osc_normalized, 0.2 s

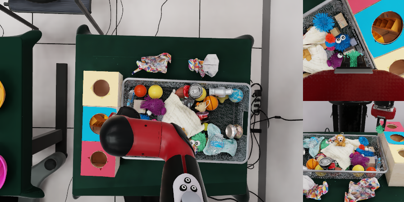R 589 113 211, -1 0 -100, 50 87 0, 12. Camera 675 33 1031, -1 -1 -100, -3 -100 1

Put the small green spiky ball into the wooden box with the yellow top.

[0.204, 0.106, -0.039, 0.000, 0.000, 0.000, 1.00]
